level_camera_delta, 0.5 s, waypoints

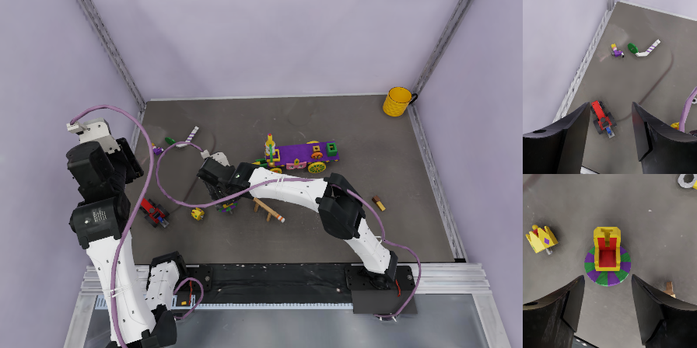R -149 863 401, -33 85 42, 85 7 52, 54. L -372 605 384, -32 40 86, 94 1 35, 46. Camera 954, -4 87 49, 100 4 0

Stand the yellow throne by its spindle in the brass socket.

R488539511501500499506 L500500500500500500501
